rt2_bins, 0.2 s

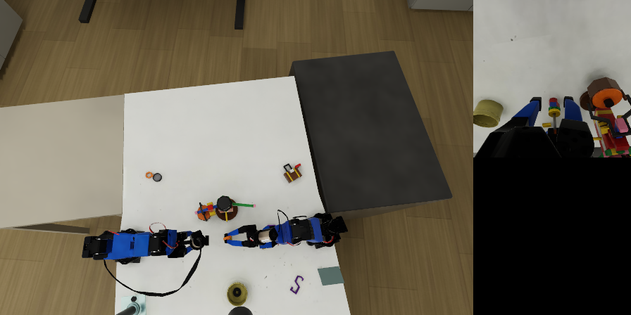R -11 -10 78, -1 100 -2, 100 1 -3, 9. L 0 105 95, -2 -37 -93, 100 -6 1, 31. Camera -25 -43 894, 33 -1 -94, -8 -100 -1

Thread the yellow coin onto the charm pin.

0 126 128 124 128 128 128 255 128 128 128 128 128 128 186
